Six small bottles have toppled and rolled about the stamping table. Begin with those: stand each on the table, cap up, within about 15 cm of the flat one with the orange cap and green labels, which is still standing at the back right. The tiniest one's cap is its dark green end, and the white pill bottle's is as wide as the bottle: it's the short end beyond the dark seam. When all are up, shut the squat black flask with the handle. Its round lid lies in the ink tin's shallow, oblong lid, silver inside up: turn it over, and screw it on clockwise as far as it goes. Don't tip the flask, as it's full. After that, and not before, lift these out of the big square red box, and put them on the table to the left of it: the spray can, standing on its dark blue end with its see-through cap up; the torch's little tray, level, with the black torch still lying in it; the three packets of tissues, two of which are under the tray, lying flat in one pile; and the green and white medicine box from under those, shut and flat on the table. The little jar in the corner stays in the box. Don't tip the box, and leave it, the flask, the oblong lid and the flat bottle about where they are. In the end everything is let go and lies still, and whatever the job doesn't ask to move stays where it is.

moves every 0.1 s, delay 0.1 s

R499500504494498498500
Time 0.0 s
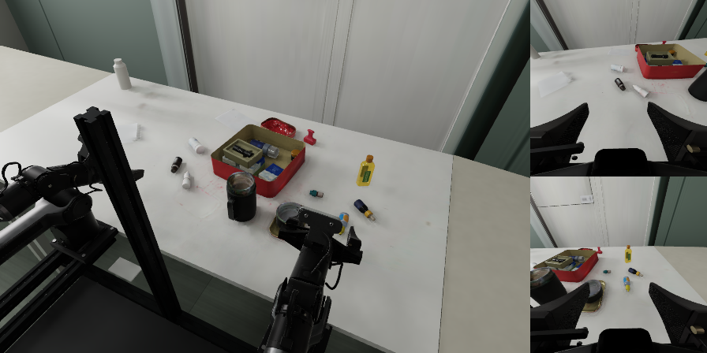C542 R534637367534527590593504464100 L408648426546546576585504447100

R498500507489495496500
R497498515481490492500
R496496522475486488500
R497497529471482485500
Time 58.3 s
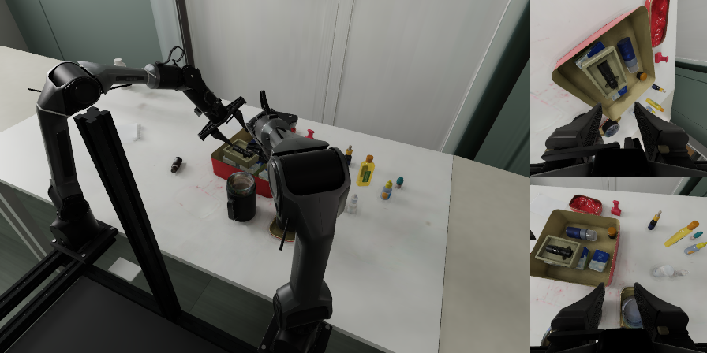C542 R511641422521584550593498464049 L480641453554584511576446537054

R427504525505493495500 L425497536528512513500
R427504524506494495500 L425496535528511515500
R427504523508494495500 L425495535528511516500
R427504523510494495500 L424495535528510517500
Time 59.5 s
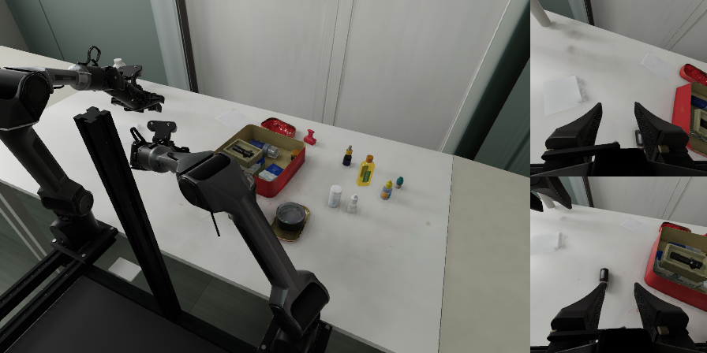C542 R435654446509561579599499490049 L410638485519574564598489483054

R478514517509499499500 L483496506507502508500
R492512514505500499500 L492497502504502504500
R500504510503501499500 L497498500502501502500
R501497507 L498498500
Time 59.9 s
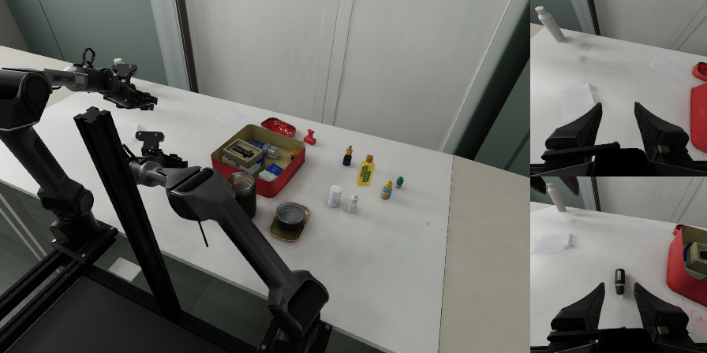C542 R427661450507555583600499492049 L404637488515572568598498481054

R501493505 L499498500
R500493503 L499498500
R501494503
R501495502
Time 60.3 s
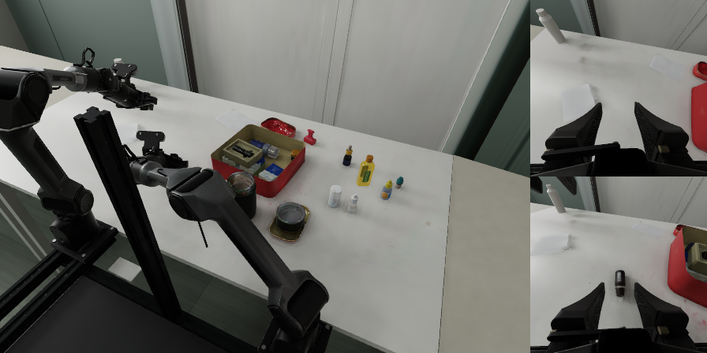C542 R427661451507554584600499492049 L404637488515571569598498481054

R501497501
R501498501
hold
hold
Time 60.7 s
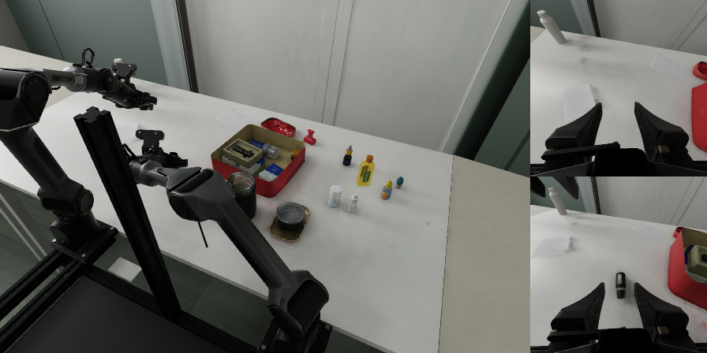C542 R426660451507553585600499492049 L404636488515571569598499481054

hold
R502501500
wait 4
R501511507
R502521514
R503528519
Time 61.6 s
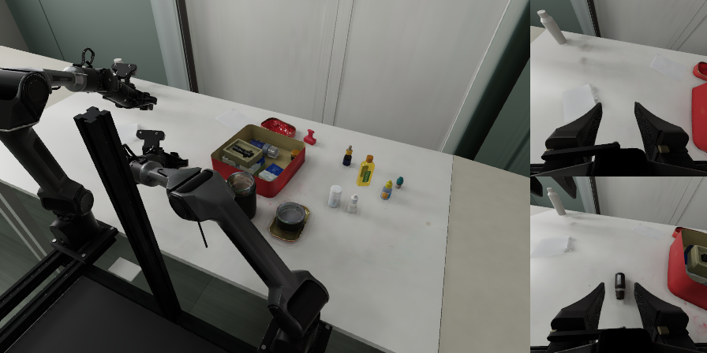C542 R427661452508553585600499491049 L404636488514571569598499481054

R501530521
R499525519
R496519515
R495512510
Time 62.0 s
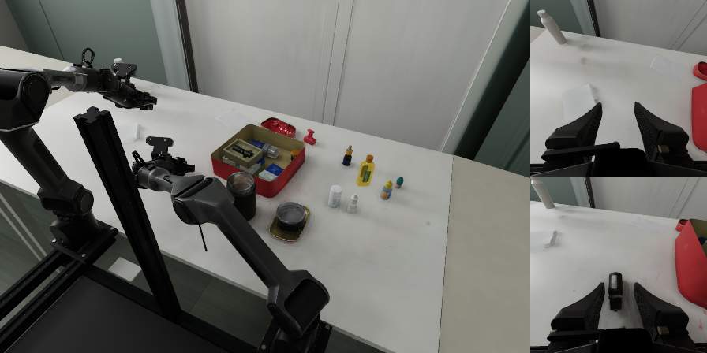C542 R430672459511553584599498488049 L404636488514571569598499481054

R494508507
R494504504
R494501502
R495500500
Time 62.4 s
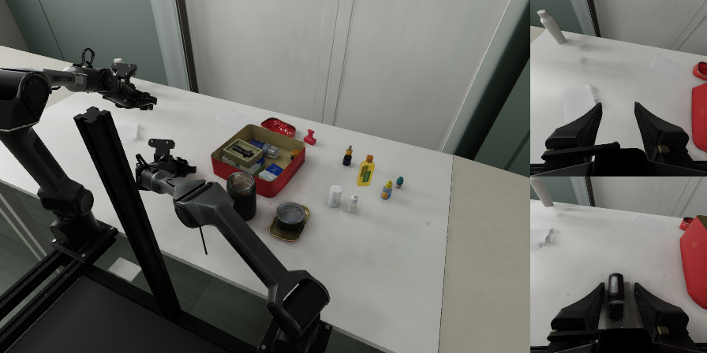C542 R430675461511552585599498489049 L404636488514571569598499481054

R495500500
R495500500500498501460
R495500500500499501460
R496500500500499501467
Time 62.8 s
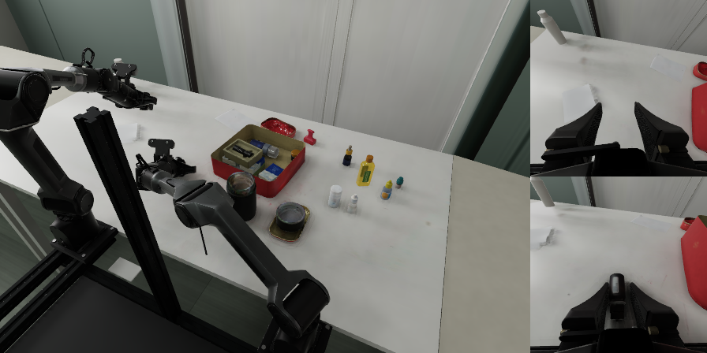C542 R429675461510552585599498490030 L404636488514571569598499481054

R497500499499499500476
R498500499499499500476
R498500499500499500476
R499493499
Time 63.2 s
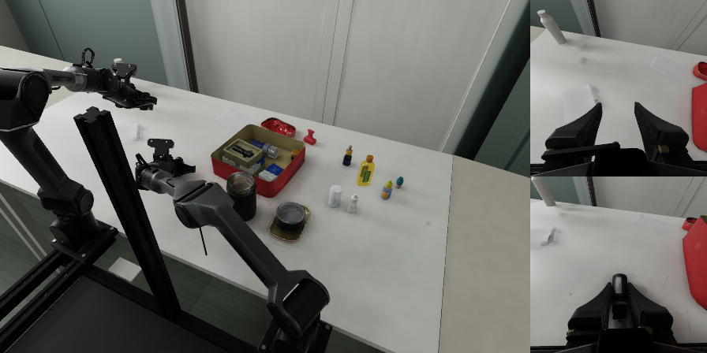C542 R429675461509553585600498490025 L404636488514571569598499481054

R500486499
R500479499
R500472499
R501472500
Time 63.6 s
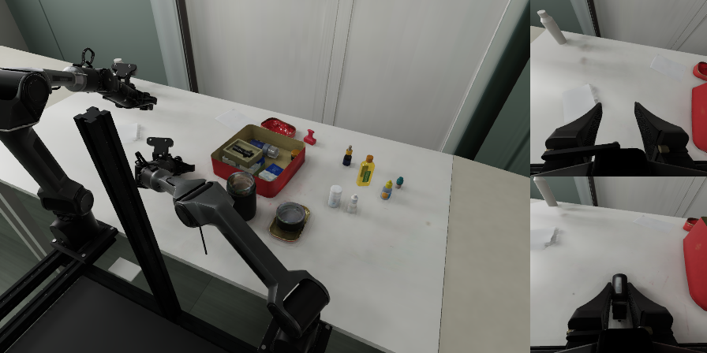C542 R428673461508553584600498492025 L404636488514571569598499481054

R501473500
R502479501
R503484500
R503488500
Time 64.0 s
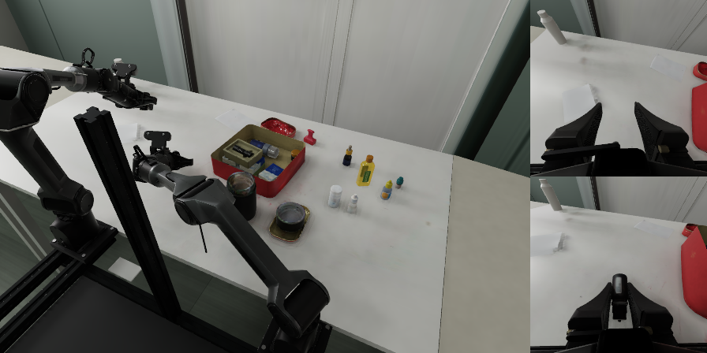C542 R428668461507553584600499493025 L404636488514571569598499481054

R503490500
R503491500
R503491500
R502492500
